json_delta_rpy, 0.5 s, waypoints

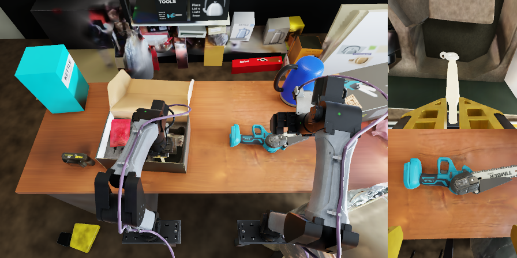R 276 -256 304, 45 1 -89, -2 -100 -2, 93. L 255 175 135, -3 1 -100, 1 -100 -1, 6. Camera -83 35 923, 49 2 -87, 0 -100 -2

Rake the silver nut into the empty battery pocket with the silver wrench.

{"right": {"position": {"x": -0.1, "y": 0.0, "z": 0.2}}, "left": {"position": {"x": -2.1, "y": 25.5, "z": 4.3}, "rotation": {"roll": -0.3, "pitch": 1.0, "yaw": -10.4}, "grip": 0.00}}
